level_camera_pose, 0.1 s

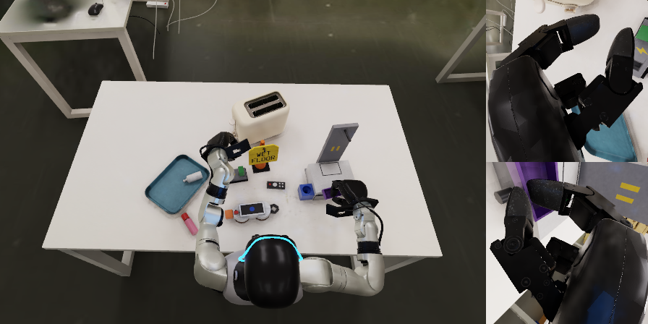R 329 947 399, -19 97 16, -22 -20 95, 2, tips 7 82 126, 6 91 123, -40 45 61. L -19 880 548, 60 79 9, 12 2 -99, 21, tips -2 -73 130, -2 -98 132, -41 -42 56. Camera 1046, 0 87 50, 100 0 0
R582737350481597516478480595002t500500500i500500500m500500500 L495720387560579509512502401021t500500500i500500500m500500500

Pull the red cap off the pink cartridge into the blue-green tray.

R584735358484596522482475595000 L489721386554584513510509401029
